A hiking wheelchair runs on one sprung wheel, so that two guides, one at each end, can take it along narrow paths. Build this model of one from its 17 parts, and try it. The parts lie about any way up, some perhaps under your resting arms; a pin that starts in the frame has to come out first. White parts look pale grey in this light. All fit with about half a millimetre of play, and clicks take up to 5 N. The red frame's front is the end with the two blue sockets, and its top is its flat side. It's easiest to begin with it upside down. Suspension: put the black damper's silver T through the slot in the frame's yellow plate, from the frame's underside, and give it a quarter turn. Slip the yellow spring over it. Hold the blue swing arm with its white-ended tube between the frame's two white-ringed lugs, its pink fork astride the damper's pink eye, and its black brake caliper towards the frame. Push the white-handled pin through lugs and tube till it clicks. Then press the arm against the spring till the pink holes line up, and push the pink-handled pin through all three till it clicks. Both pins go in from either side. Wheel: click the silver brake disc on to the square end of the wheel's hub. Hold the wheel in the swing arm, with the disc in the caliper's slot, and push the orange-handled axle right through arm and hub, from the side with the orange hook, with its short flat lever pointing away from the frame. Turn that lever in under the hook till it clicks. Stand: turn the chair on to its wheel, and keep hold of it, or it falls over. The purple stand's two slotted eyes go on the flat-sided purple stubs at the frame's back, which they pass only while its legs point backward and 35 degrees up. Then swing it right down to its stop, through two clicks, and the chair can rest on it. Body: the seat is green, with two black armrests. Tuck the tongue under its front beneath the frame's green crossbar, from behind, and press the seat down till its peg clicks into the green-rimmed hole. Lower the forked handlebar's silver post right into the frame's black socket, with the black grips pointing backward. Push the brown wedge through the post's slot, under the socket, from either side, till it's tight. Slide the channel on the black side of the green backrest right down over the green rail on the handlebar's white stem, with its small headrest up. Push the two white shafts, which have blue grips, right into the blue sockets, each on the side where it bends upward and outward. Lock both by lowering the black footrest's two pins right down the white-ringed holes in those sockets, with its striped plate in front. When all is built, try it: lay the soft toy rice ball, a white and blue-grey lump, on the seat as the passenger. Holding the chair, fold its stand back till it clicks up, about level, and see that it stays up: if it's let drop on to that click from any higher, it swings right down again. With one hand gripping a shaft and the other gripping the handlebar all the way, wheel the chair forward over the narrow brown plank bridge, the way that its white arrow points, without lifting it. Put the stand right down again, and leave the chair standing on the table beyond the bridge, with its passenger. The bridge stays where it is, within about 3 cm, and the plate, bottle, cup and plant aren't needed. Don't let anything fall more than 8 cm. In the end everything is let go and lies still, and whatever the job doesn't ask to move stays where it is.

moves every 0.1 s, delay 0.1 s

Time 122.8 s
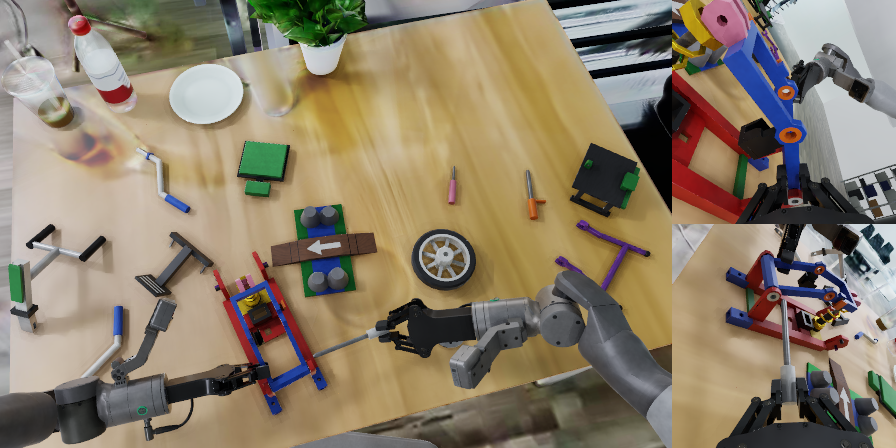C564 R516702300406534498473431568014e610640241 L478700287596512524521410461011e384620252

R501501502504493498490
R501502500502496499490
R501502501
R501502499
hold
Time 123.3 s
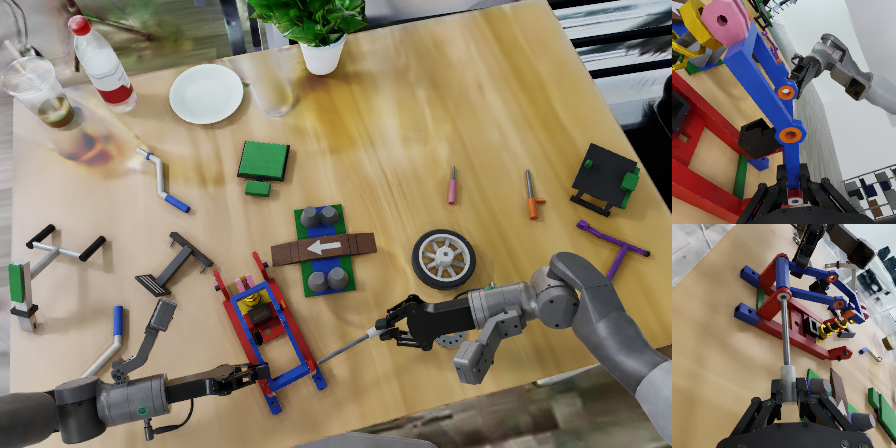C564 R516702301407536491466428561014e608640245 L478700287596512524521410461011e384620252

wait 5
R499501499
R497501498500501500490
R496500497
R497499498
R497499499
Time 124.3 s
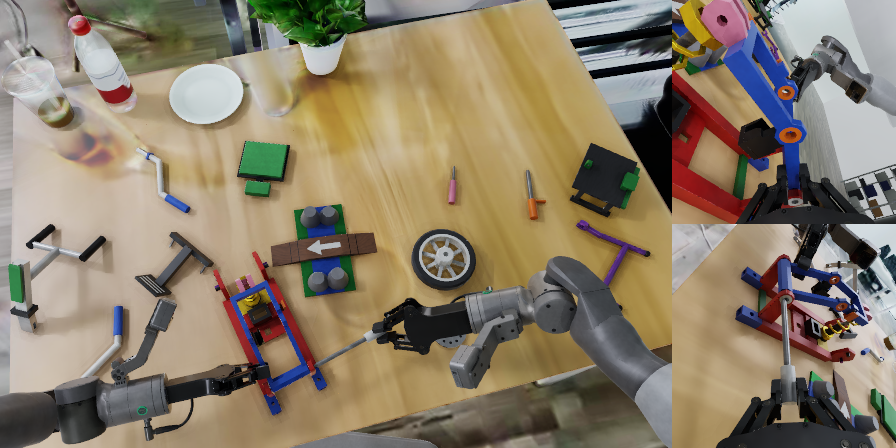C564 R515703299407536492466429562014e608641245 L478700287596512524521410461011e384620252

R496499498
R495499497
R494499497
R494498497
R494498497
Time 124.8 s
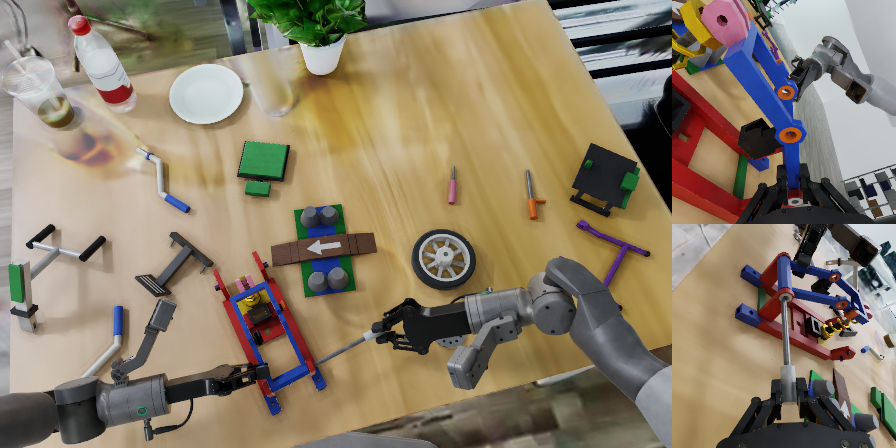C564 R515703300407537493467429562014e608641244 L478700287596512524521410461011e384620252

R495498496
R495498496
R495498497
R495498497
R495498496
R495498496
R495498497
R495498497
R495498497
R495498497
R495498497
R497498497
R498498498
R500498499499500502490
R502498501
hold
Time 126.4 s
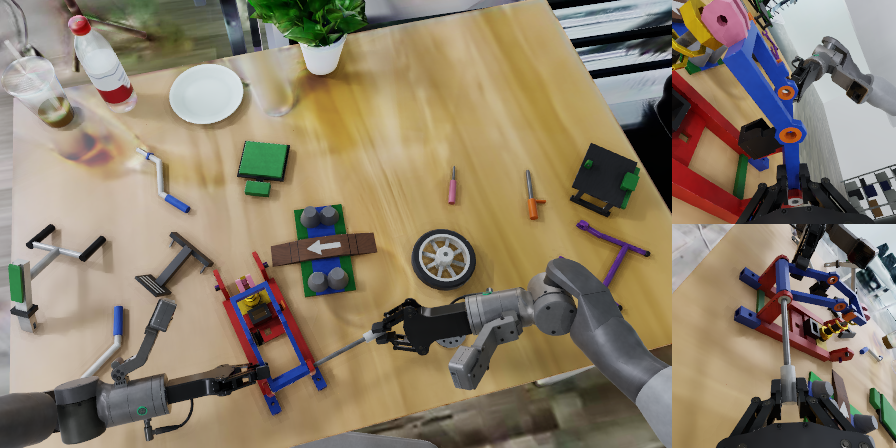C564 R515703299407536493468429562014e608641244 L478700287596512524521410461011e384619252

hold
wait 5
R498500499
R496500497
R494500497
R494500496
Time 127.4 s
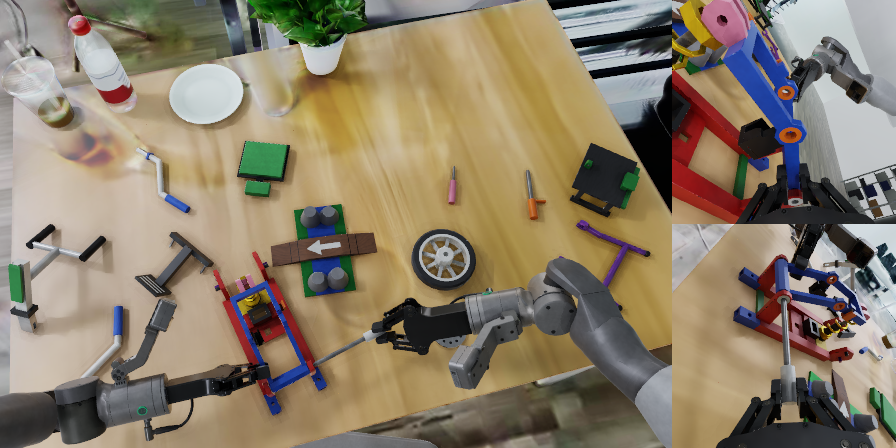C564 R515703299407536493468429562014e608641244 L478700287596512524521410461011e384620252

R496499497
R498499498
hold
hold
R495500497 L500499500
R491500495
